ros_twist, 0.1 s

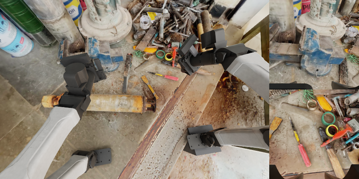R 375 -250 147, 49 23 -84, 66 -73 18, 46. L 407 225 176, 91 -3 -41, 1 -99 10, 74. Camera 98 70 663, 35 -5 -94, -14 -99 0

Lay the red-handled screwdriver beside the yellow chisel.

right_twist: {linear: {x: 0.028, y: 0.058, z: -0.081}, angular: {x: -0.24, y: 0.23, z: 0.59}}
right_gripper: {position: 0.046}
left_twist: {linear: {x: 0.008, y: -0.005, z: 0.003}, angular: {x: 0.00, y: 0.00, z: 0.00}}
left_gripper: {position: 0.074}
